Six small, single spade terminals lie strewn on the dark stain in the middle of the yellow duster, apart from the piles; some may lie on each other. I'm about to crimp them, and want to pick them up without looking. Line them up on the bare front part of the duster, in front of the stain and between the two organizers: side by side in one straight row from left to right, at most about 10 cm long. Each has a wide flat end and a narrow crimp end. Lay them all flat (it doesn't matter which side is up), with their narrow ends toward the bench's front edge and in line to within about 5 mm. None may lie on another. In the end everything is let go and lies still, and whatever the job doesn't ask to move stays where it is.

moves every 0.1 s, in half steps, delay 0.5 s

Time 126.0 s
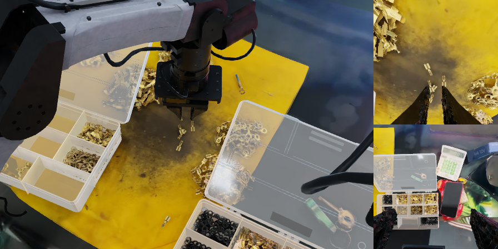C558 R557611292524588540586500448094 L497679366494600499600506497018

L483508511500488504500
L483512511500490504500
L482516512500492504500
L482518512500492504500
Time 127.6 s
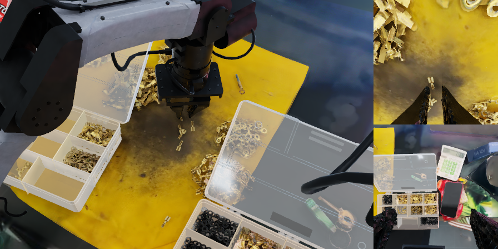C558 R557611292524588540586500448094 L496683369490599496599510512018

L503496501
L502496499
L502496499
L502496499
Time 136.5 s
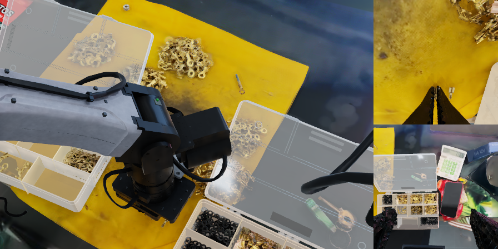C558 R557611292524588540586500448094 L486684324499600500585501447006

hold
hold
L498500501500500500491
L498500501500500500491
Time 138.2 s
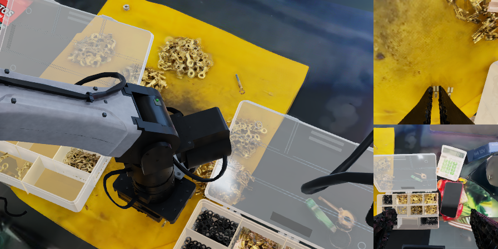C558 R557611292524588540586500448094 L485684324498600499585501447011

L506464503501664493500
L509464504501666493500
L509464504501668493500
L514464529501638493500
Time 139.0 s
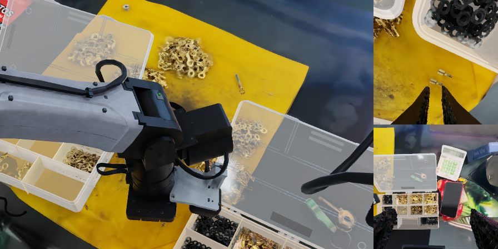C558 R557611292524588540586500448094 L485682324495600499473498404018

L500492562498538505500
L500490559498536505500
L505488563498536505500
L509488584498538505500
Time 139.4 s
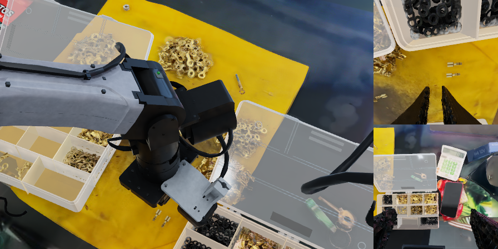C558 R557611292524588540586500448094 L489678334501600501433502426018

L503490567497528504500
L497490561498530505500
L496490555497534506500
L501490561497534506500
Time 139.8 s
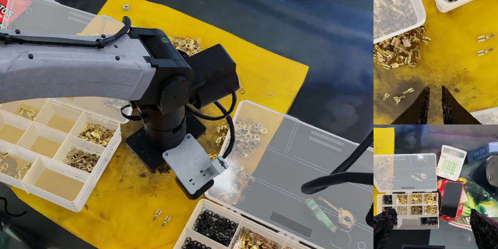C558 R557611292524588540586500448094 L491678344500600501420501439018

L495492553497528506500
L490498540497532506500
L489502526495534507500
L490506524497536506500
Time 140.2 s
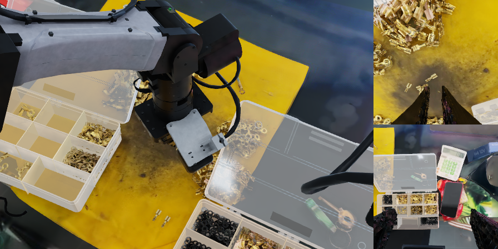C558 R557611292524588540586500448094 L494678355501600502412502452018

L491502516497524506500
L488504511496514505500
L490504508497506504500
L490510508
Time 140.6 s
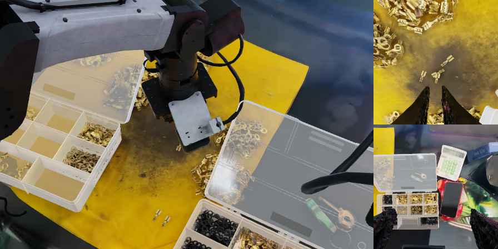C558 R557611292524588540586500448094 L496679364501600502405502468018

L490514508
L490518508
L490518508
L489516506
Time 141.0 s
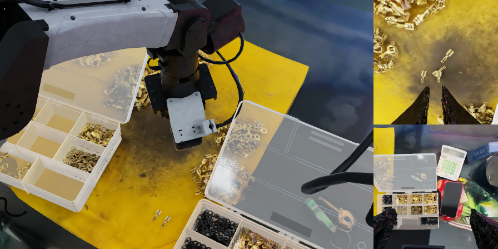C558 R557611292524588540586500448094 L495680365500600502403501476018

L489514504
L489512504
L489510506
L489510506
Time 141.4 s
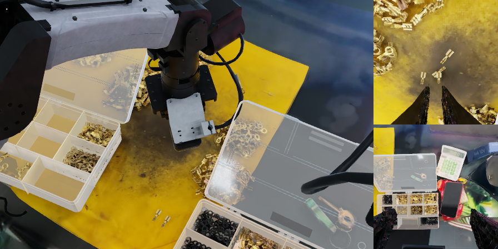C558 R557611292524588540586500448094 L496681365500600502403501477018

L489510504
L492504502
hold
hold
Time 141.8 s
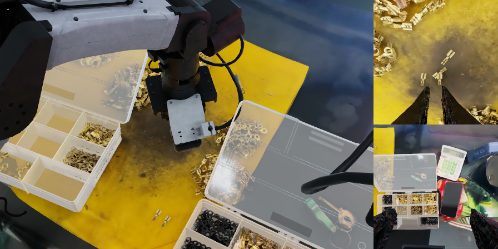C558 R557611292524588540586500448094 L496682365500600502403501477018

hold
L499500498
L500500496
hold
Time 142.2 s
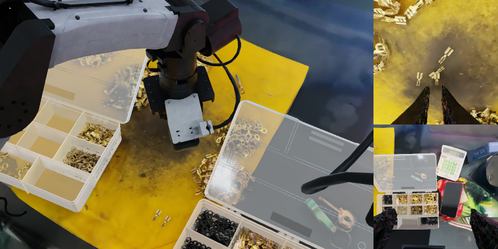C558 R557611292524588540586500448094 L494683366499600501403500476018

L500500496
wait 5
L501500497
hold
L501500497
hold
hold
hold
hold
L497512495497500504500
L494524494495500507500
L493528492495500507500
L494528494495500507500
L497518495496500505500
L497518495
L497518495496500505482
L497516495496500505482
L495518496496500505494
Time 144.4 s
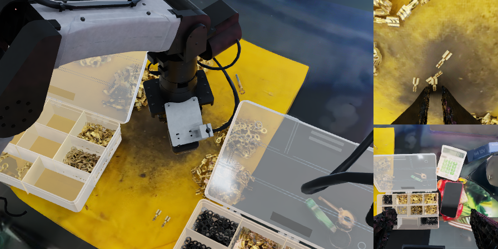C558 R557611292524588540586500448094 L494685365498600499403498476018

L495516496496500505495
L495516496497500504495
L502494499502500499495
L505470502506500494495
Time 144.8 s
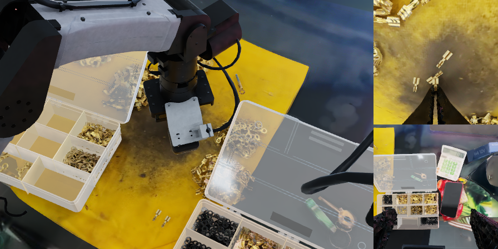C558 R557611292524588540586500448094 L494685365498600499403498476006

L504458503504500495495
L503444501
L503446501
L506448503504500495495
L514450508507500492495
L516450512509500491495
L516454512509500491495
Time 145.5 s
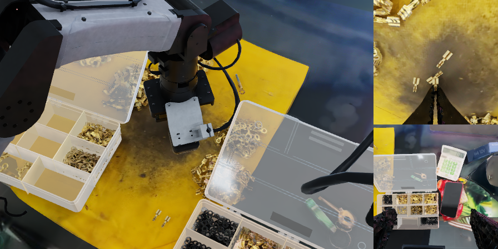C558 R557611292524588540586500448094 L493685365497600498403496476006

L517456511509500491495
L516458512509500491495
L511466508507500492495
L506472503505502493495
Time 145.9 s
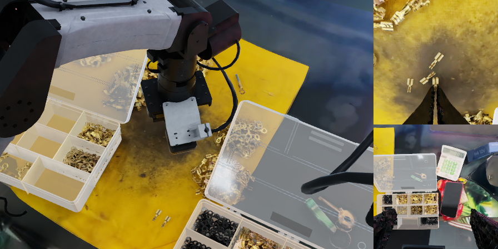C558 R557611292524588540586500448094 L492684364494600497403494476006

L505478504504502495495
L503490501
hold
L500504500
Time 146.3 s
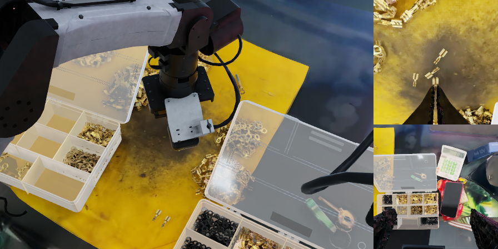C558 R557611292524588540586500448094 L494681365496600498403496475006

L500504500
L498506501
L498504501
L498504501
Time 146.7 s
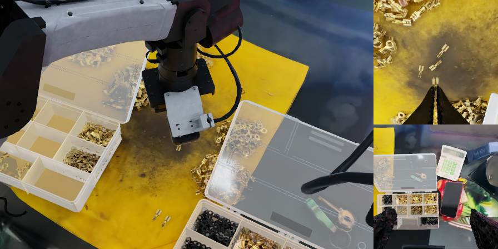C558 R557611292524588540586500448094 L494678365499600500403499475006

L500504500
L500504500
L500504500
L500504500
L491480475500484500495
L482454451500466500495
L472454424498458501495
L467462411500456500495
L462482407498456501495
L470500432498462501495
L478506439500462500495
L482506439503460496495
